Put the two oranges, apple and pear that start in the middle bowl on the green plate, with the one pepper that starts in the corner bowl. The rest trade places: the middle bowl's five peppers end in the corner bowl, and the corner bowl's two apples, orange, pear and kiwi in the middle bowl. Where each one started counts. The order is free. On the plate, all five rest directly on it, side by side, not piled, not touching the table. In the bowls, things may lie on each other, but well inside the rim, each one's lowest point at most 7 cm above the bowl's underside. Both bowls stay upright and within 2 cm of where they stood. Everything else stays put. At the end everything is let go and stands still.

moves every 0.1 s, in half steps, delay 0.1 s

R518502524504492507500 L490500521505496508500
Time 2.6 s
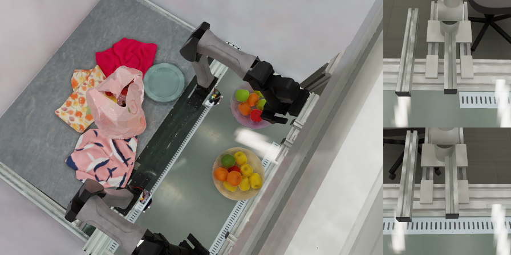C580 R501714171559569458444497417074 L586711302563567462447502415073

R537504547510482512500 L476498541510492515500
R536508549512484516500 L475500542511492517500
R532524562516480521500 L462512555516492525500
R522536572518480529500 L448522564521492529500
R526534585519474530500 L440526574526490533500
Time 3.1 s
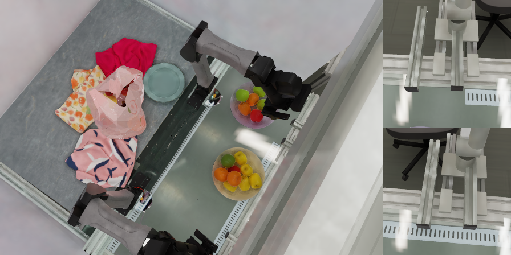C580 R509709177563569464453497412074 L585708307563570466450502413073

R517532565516482525500 L448524557523494528500
R511530566514482526500 L442524558522494531500
R511532573515480531500 L440524562523492535500
R521526589514474534500 L434524571526490541500
R512530571513480527500 L444524557521492534500
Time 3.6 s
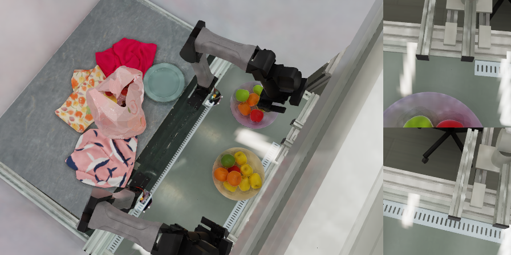C580 R517708190561576477467497406074 L579708315555580474455502411073

R505532568512482530500 L439524553521494537500
R503530572511482533500 L434522556522494538500
R516524585510476534500 L426514563523492540500
R508528576509480530500 L438514551520494535500
R499532574509482532500 L437514547519496533500
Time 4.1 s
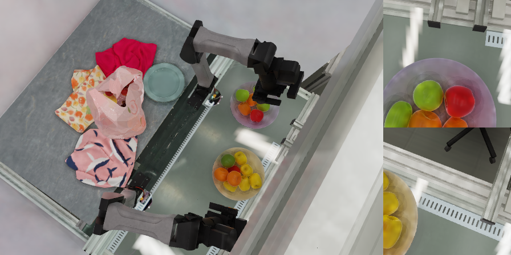C580 R526706205557581489485497401074 L570707324544588483460503408073

R495532574507482533500 L438512544519496533500
R506528584505478535500 L437508547519494533500
R499532574506482532500 L448508540515496528500
R492536574504482533500 L459510528512498523500
R485538573504482536500 L469512515508500516500
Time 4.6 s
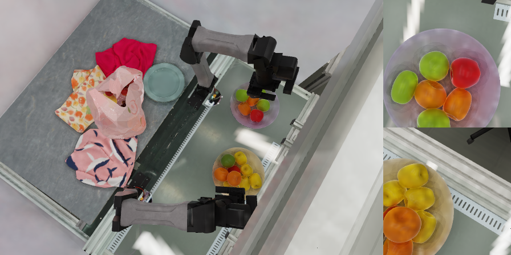C580 R531705217552585497498498400074 L564707329536593488462503407073

R488536579502480537500 L477510508505500511500
R487538572503482534500 L480510506504500510500
R478542562502486532500 L481510507504500510500
R472542546500490531500 L481510507504500510500
R475538539499492529500 L481510507504500510500
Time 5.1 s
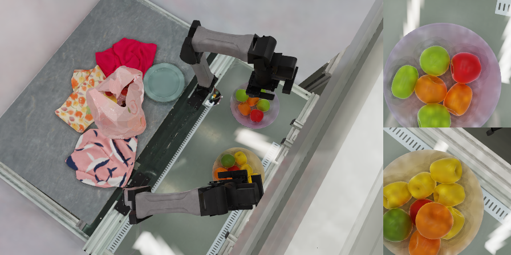C580 R533706230545589502510498401074 L563707329535593489462503407073

R480536539500492526500 L481510507504500510500
R479538534500494526500 L481510507504500510500
R478538528499494524500 L481510507504500510500
R479536523499496524500 L481510507504500510500
R484530512498498520500 L484510508504500510500
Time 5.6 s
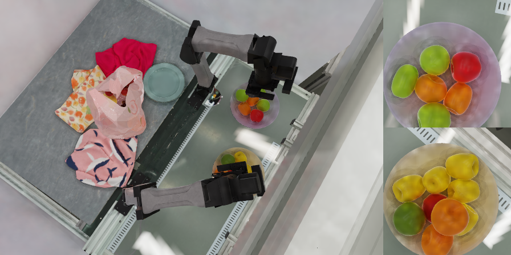C580 R533706235540591504515498401074 L562707330534593489462503407073

R488526503498500515500 L487510506503500508500
R486524497497500514500 L490508504502500506500
R486526497497500514500 L494508502
R486526497497500514500 L494508502
R486526497497500514500 L497508502
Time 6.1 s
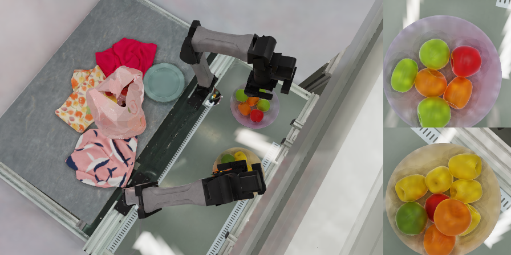C580 R533706236540592504516498401074 L561707330532594490462503407073

R486526497497500514500 L497508502
R486526497497500514500 L497506502
R486526497499500513500 L497506502
R487524499499500513500 L497506502
R490518499498500508500 L497506502
R496510500 L498506501
R497510499 L498506501
R497506499 L498506501
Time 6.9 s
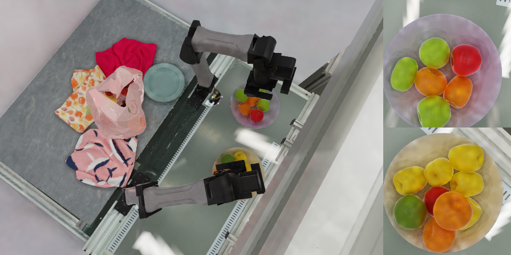C580 R531708236536593504516498401074 L561707330532594490462503407073

R498506501 L500504500
R498506501 L500504500
hold
hold
hold
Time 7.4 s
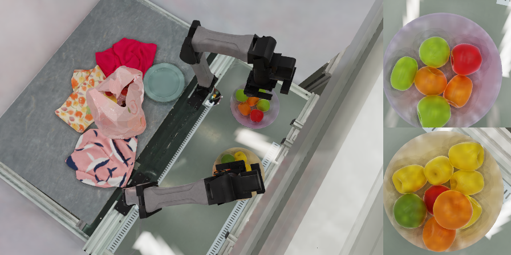C580 R531709236535593504516498401074 L560708330531594490462503407073

hold
hold
hold
hold
R503496501
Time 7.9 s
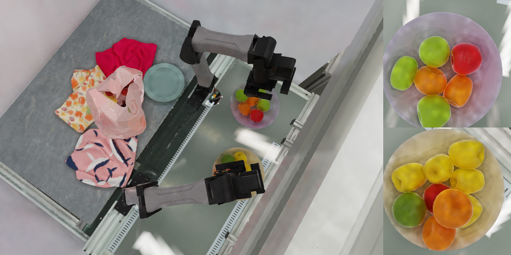C580 R531709236534594503516498401074 L560708330531595490462503407073

R508498495500490496500 L501508502505512497500
R512500490499478491500 L503514501509524492500
R518510484498468489500 L502522499511536491500
R521512482497460488500 L507520496510546486500
R527502478499460484500 L515520493511552484500
R528496477499462479500 L521522492511554484500
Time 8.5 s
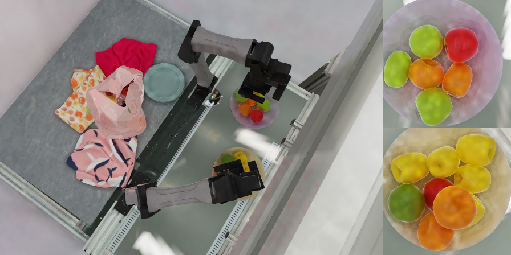C580 R531715234531595505530496405074 L557713331526596491447506415073

R522490486499472484500 L524522489513556483500
R514490496500484488500 L526522488513556483500
R514484500501490490500 L526522488510556482500
R512484500502494492500 L526522488510554482500
R510484501502496492500 L525522487510556482500
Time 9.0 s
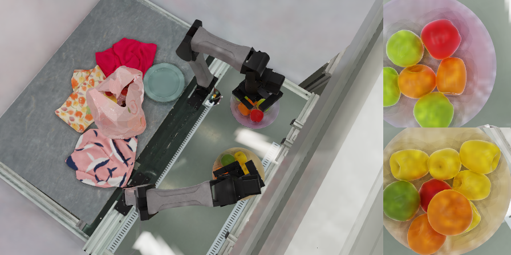C580 R533718232532594507541493409074 L556720330523597490422512439073

R510484501503496493500 L524522485510556482500
R510484501503498493500 L526512486505540482500
R510484501503498493500 L527508487504536483500
R510484501503498493500 L527506487501534483500
R510484501503498493500 L524510485502534485500
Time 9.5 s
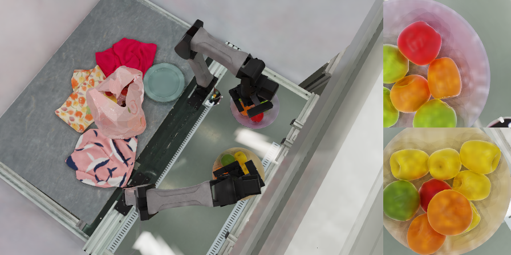C580 R533718232532594507541493409074 L556725330521597489408516464073

R510484501503498493500 L522504486500526486500
R508486502503498493500 L524504485500524486500
R506490501501498494500 L524506485500526486500
R504494500 L521506484500526486500
R503494498 L517502487500516488500
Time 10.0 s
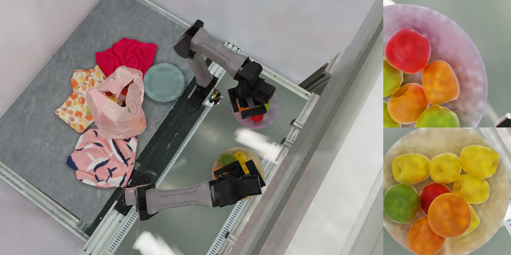C580 R534716232534594508542493410074 L556728329520597489404518480073

R503494498 L516496488498506494500
R504494500 L516494488497502492500
R504494500 L516494488497502492500
R503494498 L517494489497502492500
R504494500 L517494489497502492500
R504494500 L517494489497502492500
R504494500 L517494489497502492500
R503494498 L517494489497502492500
R504494500 L517494489497500492500
R504494500 L515494490497500495500
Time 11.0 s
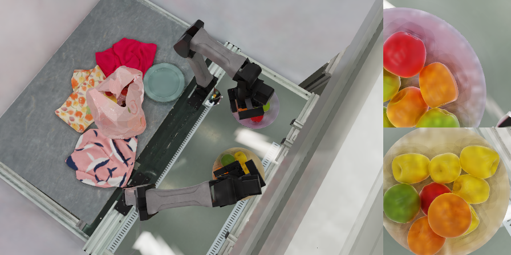C580 R534716232534594508542493410074 L556728329520597488403518484073

R504494500 L512494492
R503494498 L510494494
R504494500 L510494494
R503496501 L510494494
R503494498 L510494494
R502496499 L510492494
R502496499 L508494495
R502496499 L508492495
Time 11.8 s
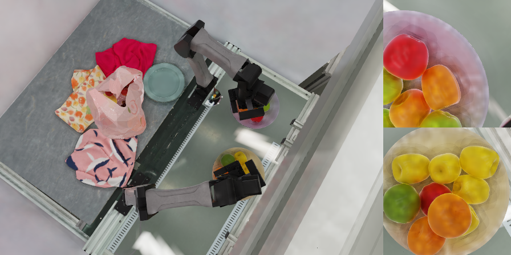C580 R534716232534594508542493410074 L557729328521597488403519485073

R502496499 L508492495
R502496499 L508492495
R502496499 L508492495
R517522501504498500500 L507492496
R533546503508494502500 L507492496
R544568503511492502500 L507492496
R548594505509494506500 L507492496
R546616509508494509500 L507492496
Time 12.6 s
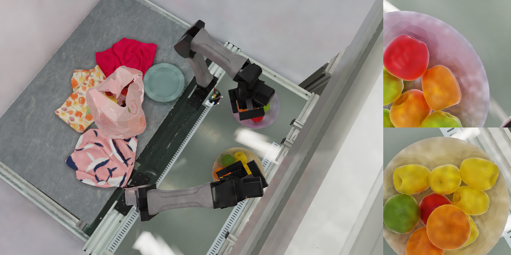C580 R538718232537592513544495410074 L557729328521597488403519485073

R538610511505496508500 L507492496
R534606516502500506500 L507492496
R532596517 L505494497
R525580517498504504500
R520578513498504504500
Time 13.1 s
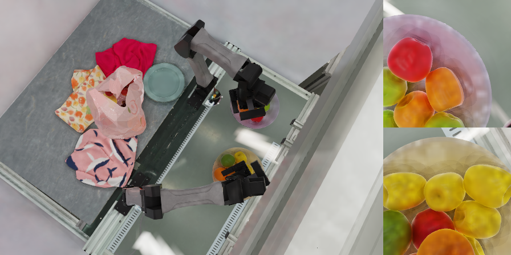C580 R544733234535592516546498411074 L558728328522597487403520485073

R516576514498504504500
R509568514497504507500
R506568513498504508500
R506568513496504509500
R502568511496504509500
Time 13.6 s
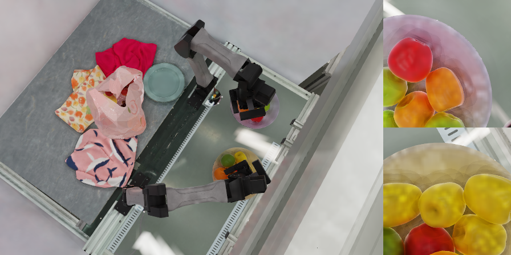C580 R548740235537592516546497411074 L558728328522597487403520485073

R495546508498504508500
R489524505499502506500
R489518505499502506500
R489518505499502506500
R490518504499502506500
R490518504499502506500
R490518504499502506500
R489518505499502506500
R489518505499502506500
R490518504499502506500
R490518504499502506500
R490518504
R490518504
R490518504
R490518504499502506500
R490518504499502506494
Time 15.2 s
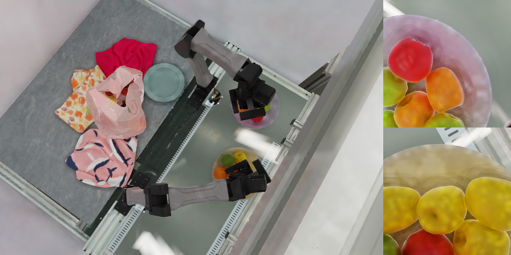C580 R549742236536592516546498411074 L558728328522597487403520485073

R490514504499502506494
R492512503499502506488
R492510503499502506488
R485476498499500503488
R478444495501500502488
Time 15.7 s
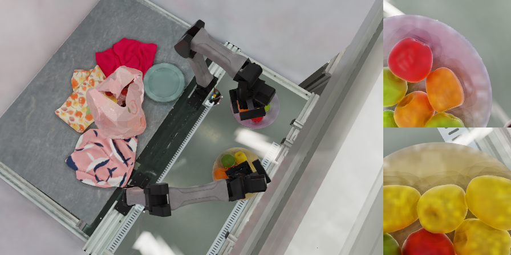C580 R549742236536592516546498411061 L558728328522597487403520485073

R470414490502500499488
R465386486502500496494
R441374519510504501494
R417370548518508505494
R400406563521512515504
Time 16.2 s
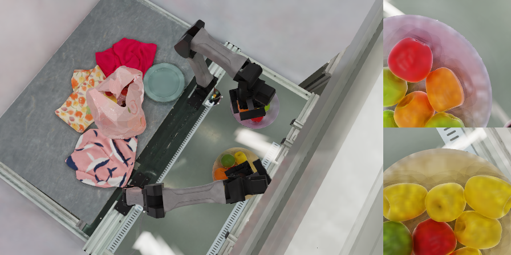C580 R546729236537591517545499411060 L558728328522597487403520485073

R392444573522514524500
R393474575521514529500
R411496554517514530500
R411498550517514530500
R411488550518516529500
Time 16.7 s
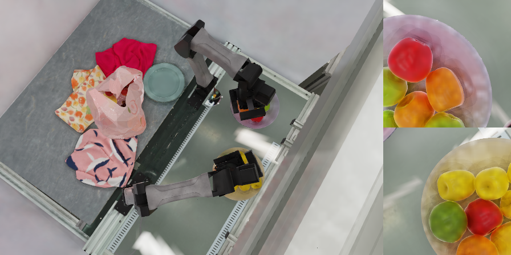C580 R531721249529592526538513409060 L558728328522597487403520485073

R404478558520518528500
R420472549516514521500
R420474549516514521500
R415478549516516525500
R406482553517518530500
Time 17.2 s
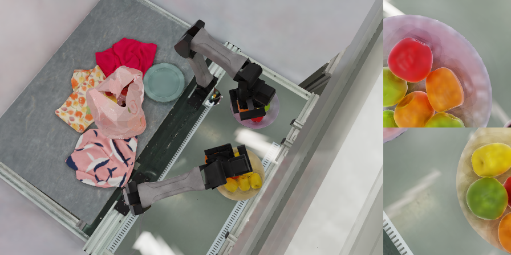C580 R520719258522592532530525408060 L558728328522597487403520485073

R421484543513516527500
R420480546513516527500
R418480550512518530500
R408480556513520535500
R424482544511516529500
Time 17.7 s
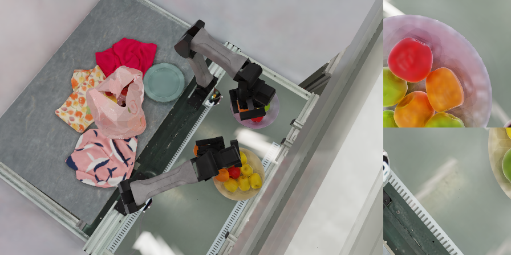C580 R509718268513592537518535408060 L558728328522597487403520485073

R428490548507518533500
R432500553506520539500
R437504550503518538500
R434500561502518541500
R438496566503520543500
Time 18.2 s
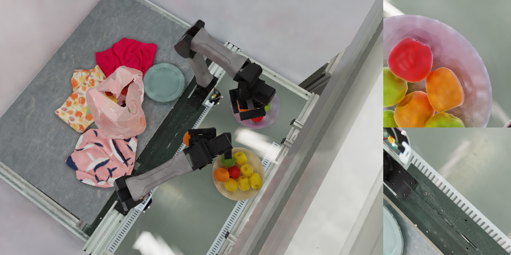C580 R498716279502591542505542409060 L558728328522597487403520485073

R441494575503522546500
R455492564502518537500
R457490567502520537500
R457492570499520539500
R452494578496520543500
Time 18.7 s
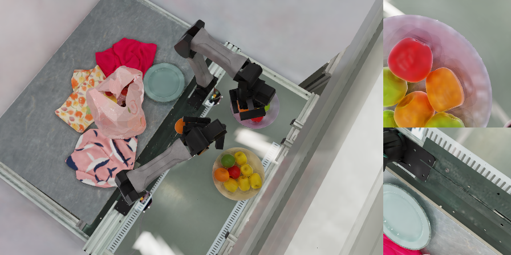C580 R490715291490589545489544411060 L558728328522597487403520485073

R449500584495520544500
R447504584491520546500
R448504583490522544500
R463502557491518534500
R461504553489518535500
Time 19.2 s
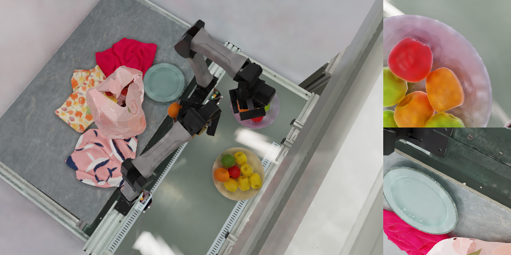C580 R481715308476586545474539412060 L558728328522597487403520485073

R458504560488518536500
R452508573485518540500
R455512559486512535500
R450514555484514534500
R452514552482516535500
